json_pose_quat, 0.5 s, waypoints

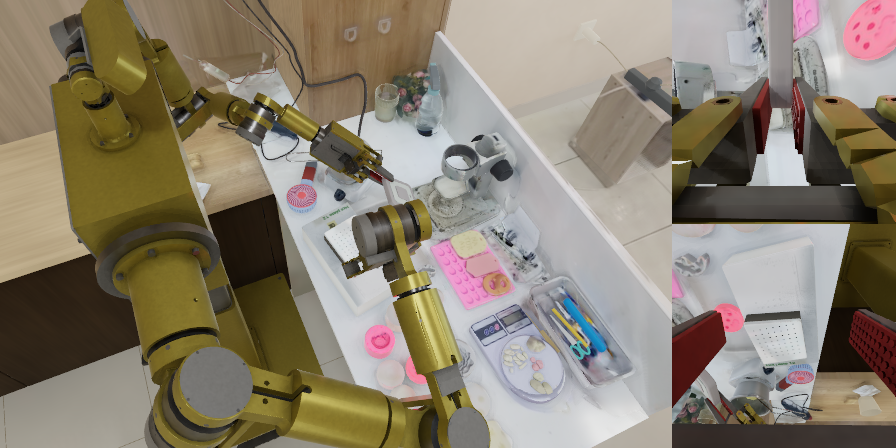R 371 -168 218, 0 31 -95, -100 0 0, 82. L 516 66 167, 68 -45 -58, -61 11 -79, 13. Camera 103 -609 1178, 21 50 -84, 92 -38 0
{"right": {"position": [0.371, -0.168, 0.218], "rotation": [0.113, -0.697, 0.700, 0.113], "gripper": 0.082}, "left": {"position": [0.516, 0.066, 0.167], "rotation": [0.163, -0.514, 0.726, -0.427], "gripper": 0.013}}

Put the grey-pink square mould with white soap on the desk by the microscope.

{"right": {"gripper": 0.083}, "left": {"position": [0.662, 0.185, 0.131], "rotation": [0.191, -0.560, 0.748, -0.300], "gripper": 0.000}}
